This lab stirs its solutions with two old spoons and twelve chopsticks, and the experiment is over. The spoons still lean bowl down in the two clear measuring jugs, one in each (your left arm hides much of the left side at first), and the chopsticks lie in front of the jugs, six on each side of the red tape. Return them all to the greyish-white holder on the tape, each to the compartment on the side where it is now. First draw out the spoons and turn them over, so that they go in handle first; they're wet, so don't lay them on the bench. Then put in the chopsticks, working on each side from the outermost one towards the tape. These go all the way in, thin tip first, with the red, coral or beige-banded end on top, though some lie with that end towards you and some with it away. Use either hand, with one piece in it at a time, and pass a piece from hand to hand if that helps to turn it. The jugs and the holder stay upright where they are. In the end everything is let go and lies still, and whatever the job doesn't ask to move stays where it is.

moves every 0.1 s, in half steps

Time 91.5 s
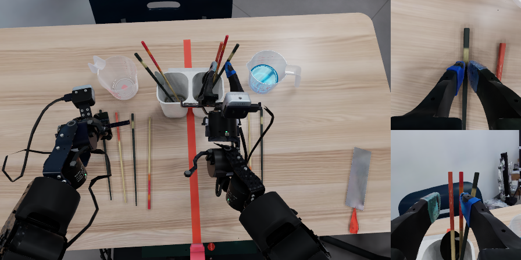C574 R513637327499479598597522506022e538620235 L441685307492590542598499520005e442612238

R501504490498500500500 L498454500512502499496
R499502480 L496430508522500499496
R499502480 L496440506520500499496
R506518470488498499500 L498444502520500497496
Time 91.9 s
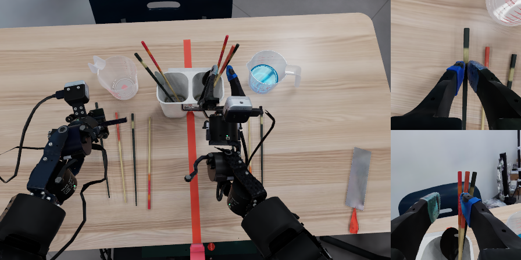C574 R514637324499480598597523506022e540621233 L441674308493585553598496519005e435612231

R512522463482498497500e546510463 L504434504526500498496
R514520459484498497500e548508465 L508432508526500498496
R520526469478496497500 L512436509524500497496
R525530475472498496500 L517432513528500498496
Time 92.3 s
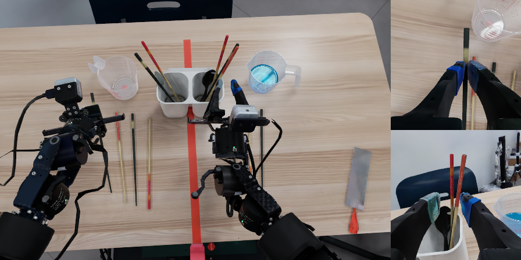C574 R517642318498494600598521504022e548622227 L443662310494574567598491519005e432612225

R529528480474498494500 L519434513526502498496
R529528484476498497500 L523438513524502499496
R533530488474498496500 L527432518526502500496
R533526490474500496500 L531434518528502498496e513512487
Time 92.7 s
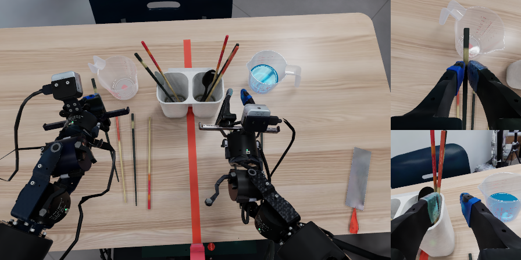C574 R523648316496512599598519501022e555621223 L448649313496562579598487516005e431612222

R531526492474500494500 L531434518528502498496e517516487
R528530494472498494500 L535434516526502496496
R526528496474498496500e514496493 L535436516524502495496
R524528495474498496500e508498494 L533432518526502496496
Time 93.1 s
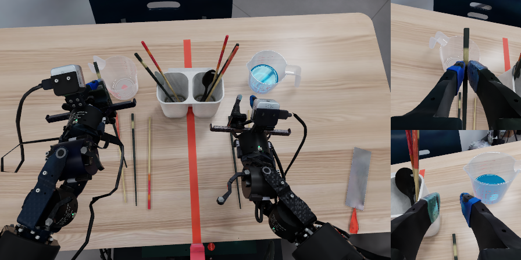C574 R528654314497532595599516498022e560620223 L453637316497548588598483512005e434614221

R524532495474500496500 L537430520528502496496
R520530497476500497500 L533436518526502498496e530518502
R520530497474500494500 L535436516526502498496e536522502
R520530499472498494500 L539432516528502496496
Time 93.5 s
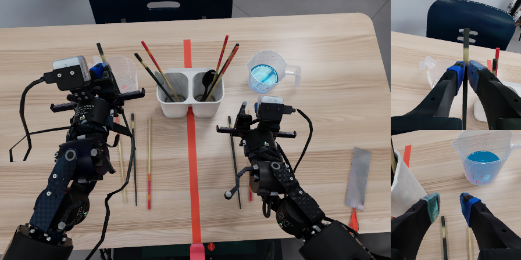C574 R532661312497550587599513496022e562619224 L459625319498531595598480509005e438617221

R518524499476498497500 L537442512524502495496
R518528499476500497500e499498512 L535438514526502496496
R518536495470498494500e495498514 L539432518530502496496
R518526497476500497500 L533444514524502497496e537514510
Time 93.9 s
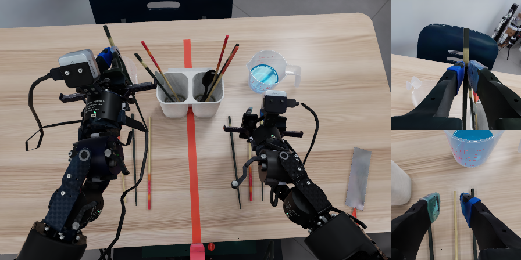C574 R536668311498565576600508495022e563618227 L465615322499515599597477504005e443619223

R512522499476500497500 L535450514524502497496e544514509
R516530497472500496500 L533452516526502496496
R512524499478500497500 L529464514520502497496
R514522495478498497500 L525474514520500499496
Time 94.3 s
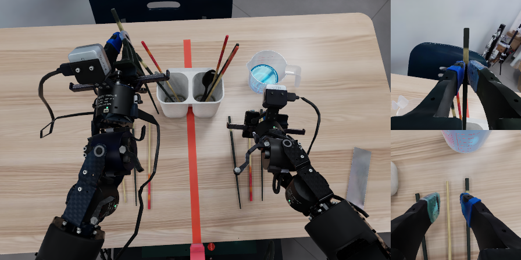C574 R538673310499577563600506494022e563617231 L470608324499500600597475501005e449621224

R514524493474498496500 L529476514524502501496
R516522495476500497500 L531484514520504501496
R508512498488500497500e489502509 L519488509512502499496
R504512496488498497500e488502505 L518490509512500499496
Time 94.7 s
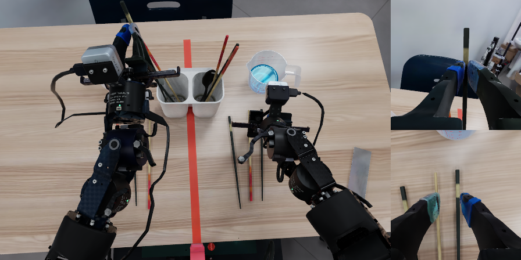C574 R541676309502584554600502494022e563616234 L473606326500490599597475498005e452621226

R502512494486500499500 L518492507514500501496
R502514494486500501500 L520498507512502501496
R504510500490498499500 L518498509512502501496
R502512496488498499500 L516496509512502501496
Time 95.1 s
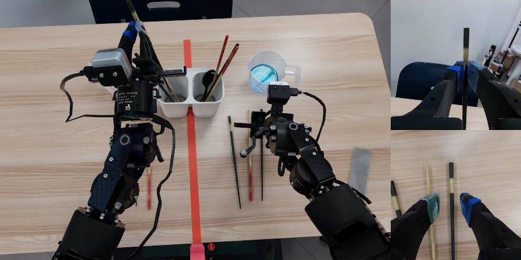C574 R543679308503589545600500494022e561616236 L476606328500481598597476496005e455622227

R500512494486500499500 L518496507512502501496
R496506498492500500500 L512494505508502500496
R494502500 L508494502e494496508
R492502500 L504492502
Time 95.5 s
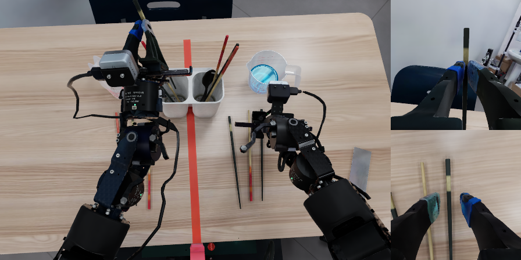C574 R544680307504591541600499494022e561615238 L478606328501477597597476494005e457621228

R494502498 L502492500
R494502498 L498494500
R492500498 L500494500
R494500500
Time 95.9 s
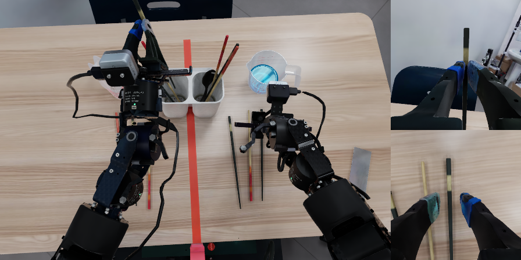C574 R544681307503591541600499494022e560615238 L478606329501477597597476494005e456621229

hold
hold
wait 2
R500506500 L502514500
R500512500 L502526498
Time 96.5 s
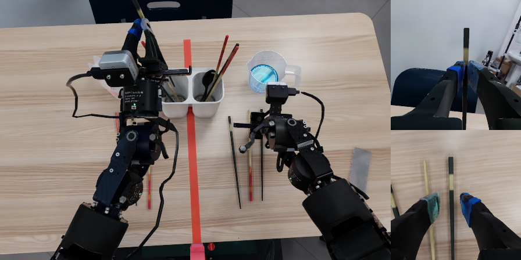C574 R543681307503592540600499494022e560615238 L478606329500476597597477494005e456621229

R500518500 L506556496
R500522502 L510572495
R498516504 L510570495
R498512502 L508568494e506500504
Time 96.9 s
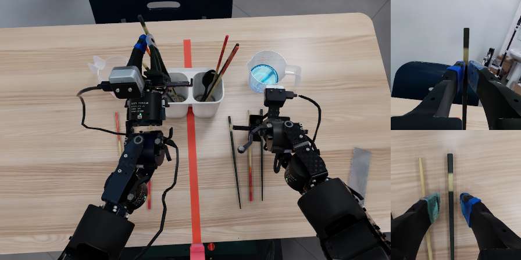C574 R543685306503592540600499494022e558616238 L479617328500475597597477494005e458622229

R500508504 L510570493e507498510
R502508502 L510568495
R500504504 L508558496
R500504502 L510558499
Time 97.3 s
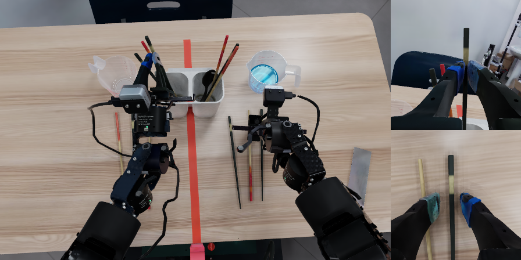C574 R543686307503591540600499494022e557616239 L480630326501476597597477493005e460621230

R502504500500500500478 L508548498
R502502500500500500478 L508526500
R504502500500500500490 L506508500500500500518
R504502500 L506504500500500500518
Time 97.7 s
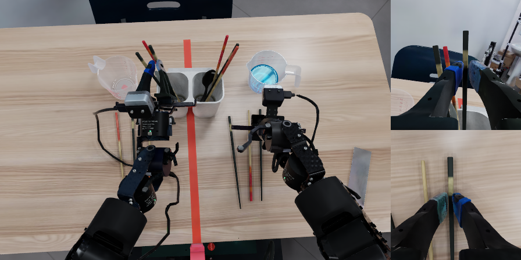C574 R542686307502591541600500495005e557616239 L480635326500477597597477494014e463621232

R502490498502502500500 L504502500500500500513e491496510
R498476498506502500500 L504502500e489496509
R488450497514500503496 L503502490
R488434497520500503496 L497506482498500500500
